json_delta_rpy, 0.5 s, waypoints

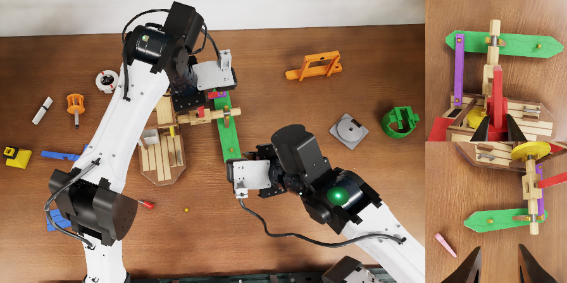R 254 -58 213, 48 44 -76, 83 4 55, 26. L 395 44 243, 17 -28 -94, -97 -19 -12, 11. Camera 19 32 914, 37 -2 -93, -4 -100 0

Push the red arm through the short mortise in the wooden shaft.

{"right": {"position": {"x": -2.8, "y": -2.8, "z": -10.7}, "rotation": {"roll": -1.9, "pitch": 1.0, "yaw": -0.1}, "grip": 0.28}, "left": {"position": {"x": 5.0, "y": 1.9, "z": -2.0}, "rotation": {"roll": 3.4, "pitch": -1.0, "yaw": -4.3}, "grip": 0.00}}
